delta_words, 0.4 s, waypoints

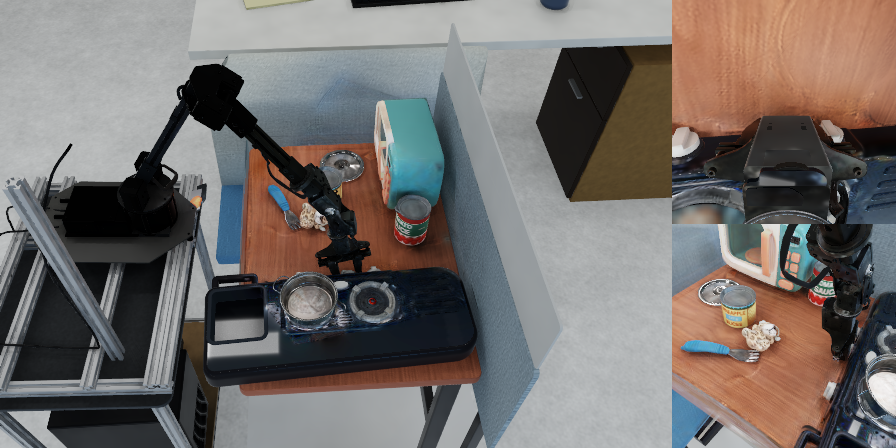R 26 924 638, 19 97 -15, 97 -17 15, 29. Camera 949, 0 78 63, 100 -1 0

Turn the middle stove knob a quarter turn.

R up 1 near 2 tipaway 2 tipright 15 close 10
